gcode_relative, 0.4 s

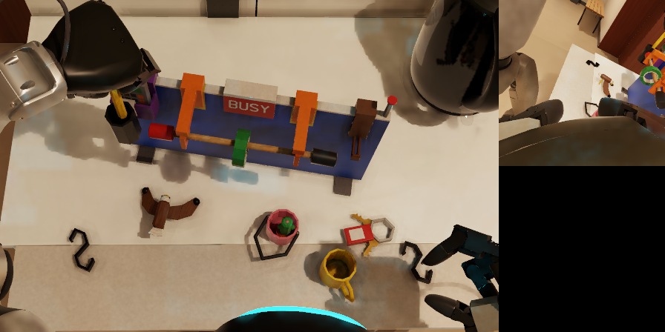R 199 -170 187, -6 94 -32, 87 21 44, 33, tips -30 63 127, -28 104 123, -56 44 54. L 366 205 256, 24 15 -96, 49 -87 -1, 8, tips 6 79 128, 1 93 131, 43 41 59. Camera 16 30 871, 40 2 -92, 10 -100 2

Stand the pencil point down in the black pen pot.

T1 G91 G1 X0.0 Y0.0 Z0.0 A0.0 B0.0 C0.0 S29.7
T2 G91 G1 X0.0 Y0.1 Z-13.4 A0.0 B0.0 C0.0 S0.0
